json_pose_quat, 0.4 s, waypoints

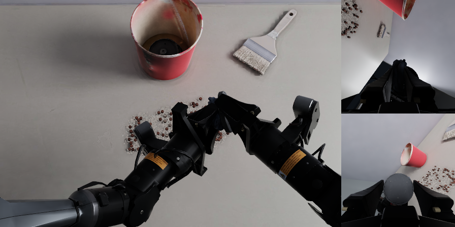R 259 -108 257, 75 61 -24, 1 -38 -93, 74. L 261 -81 232, 77 -62 -17, 40 25 88, 25. Camera -2 -8 850, 40 1 -92, 0 -100 -1
{"right": {"position": [0.259, -0.108, 0.257], "rotation": [0.509, -0.755, 0.225, -0.345], "gripper": 0.074}, "left": {"position": [0.261, -0.081, 0.232], "rotation": [0.628, 0.598, 0.478, 0.138], "gripper": 0.025}}

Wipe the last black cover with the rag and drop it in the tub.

{"right": {"position": [0.255, -0.100, 0.262], "rotation": [0.527, -0.750, 0.214, -0.337], "gripper": 0.032}, "left": {"position": [0.242, -0.065, 0.254], "rotation": [0.642, 0.567, 0.496, 0.145], "gripper": 0.000}}
